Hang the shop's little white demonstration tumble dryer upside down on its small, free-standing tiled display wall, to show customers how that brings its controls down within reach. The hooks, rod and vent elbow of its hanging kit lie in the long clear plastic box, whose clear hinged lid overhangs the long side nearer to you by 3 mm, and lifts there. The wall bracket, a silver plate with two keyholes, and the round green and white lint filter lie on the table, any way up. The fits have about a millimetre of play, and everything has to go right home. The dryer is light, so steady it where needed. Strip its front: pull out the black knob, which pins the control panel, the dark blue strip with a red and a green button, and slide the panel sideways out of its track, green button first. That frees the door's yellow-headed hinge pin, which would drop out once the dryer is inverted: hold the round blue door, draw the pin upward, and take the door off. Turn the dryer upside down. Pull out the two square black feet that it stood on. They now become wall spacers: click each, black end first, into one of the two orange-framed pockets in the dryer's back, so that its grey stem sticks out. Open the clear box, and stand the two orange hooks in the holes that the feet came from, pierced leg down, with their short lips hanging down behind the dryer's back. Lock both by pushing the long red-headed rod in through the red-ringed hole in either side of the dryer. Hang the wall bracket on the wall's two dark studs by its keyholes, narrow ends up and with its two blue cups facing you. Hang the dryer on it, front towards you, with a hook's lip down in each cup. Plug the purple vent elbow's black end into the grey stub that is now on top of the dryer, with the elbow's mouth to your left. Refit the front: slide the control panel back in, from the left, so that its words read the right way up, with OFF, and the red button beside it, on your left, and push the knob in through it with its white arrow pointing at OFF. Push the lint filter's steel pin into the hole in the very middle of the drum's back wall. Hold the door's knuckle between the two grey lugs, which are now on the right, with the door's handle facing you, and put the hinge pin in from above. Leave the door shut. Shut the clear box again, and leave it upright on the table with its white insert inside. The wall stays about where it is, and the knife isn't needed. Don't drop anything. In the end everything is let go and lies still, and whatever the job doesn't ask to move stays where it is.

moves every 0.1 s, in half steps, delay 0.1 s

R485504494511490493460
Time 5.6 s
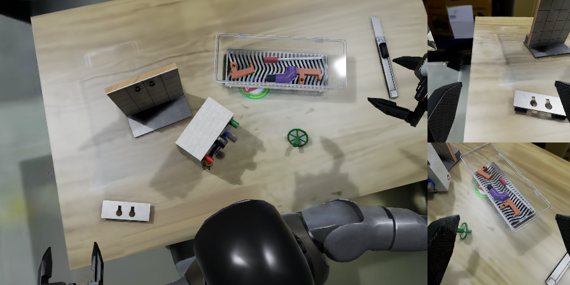C580 R567676306432557547559505580083e589665245 L429699236492527596599494510082e472706186

R469510491524480488460
R456514486532472482469
R454514487533470480487
R454514487533470480500e499514480
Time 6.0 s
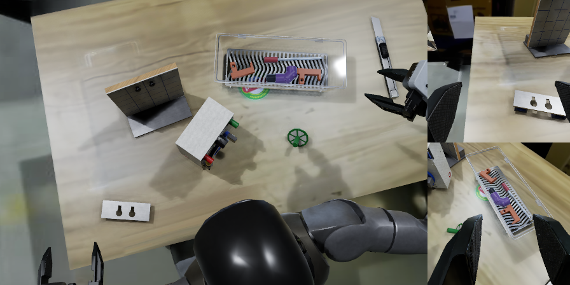C580 R563677305430554547550491586041e588668242 L429699236492527596599494510082e472706186

R454516487533470480500e499510480
R450514486534468483500
R448512485533466485500
R452514486534468483500
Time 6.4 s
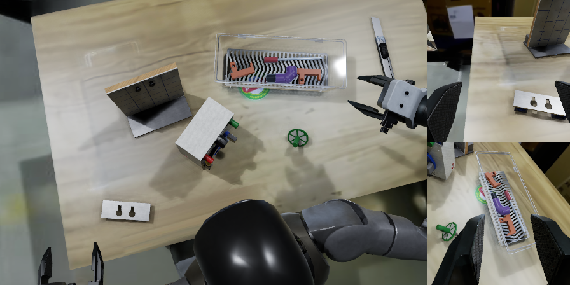C580 R555679303428552545533469589038e588672239 L429699236492527596599494510082e472706186

R454518487534470483500
R454518485533470485500
R452518484533468485500
R452518484535468485500
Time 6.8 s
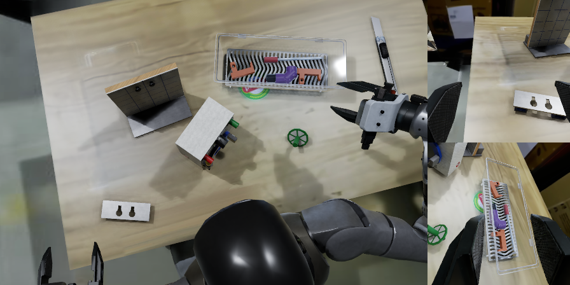C580 R547681301424549543515449585038e587677239 L429699236492527596599494510082e472706186

R452518484535470485500
R454518485535470485500
R453518482535468485500
R453518482535468487500
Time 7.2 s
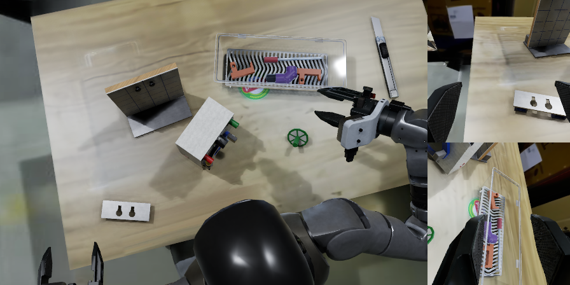C580 R540684299421547540496431572038e585682239 L429699236492527596599494510082e472706186

R453520482535468487500
R455520483535468487500
R456520481535468487500
R456518479535470487500
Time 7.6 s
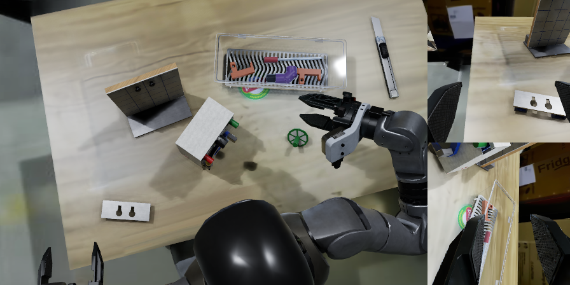C580 R533687297418544536480418554038e583687242 L429699236492527596599494510082e472706186

R455518479535470487500
R455518477535468487500
R455520477536468490500
R457520478536468490500
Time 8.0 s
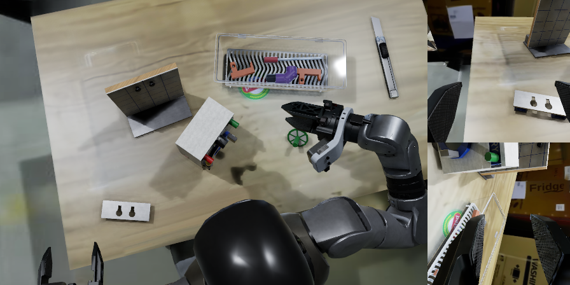C580 R526689294415543532467411531038e581691245 L429699236492527596599494510082e472706186

R459520478534468489500e489516519
R460518476535468487500
R460518475534468489500
R460518475534466489500
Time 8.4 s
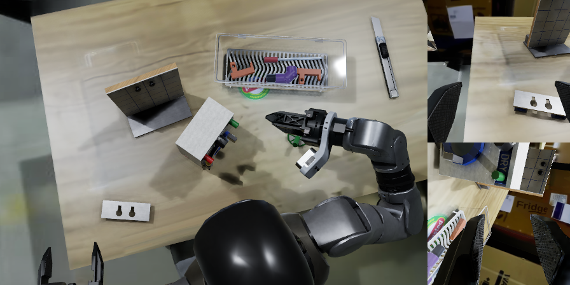C580 R520692292413542526458409504038e579694248 L429699236492527596599494510082e472706186

R461518473534466489500
R465518474534466489500
R465518474534468489500
R475514480522478493500
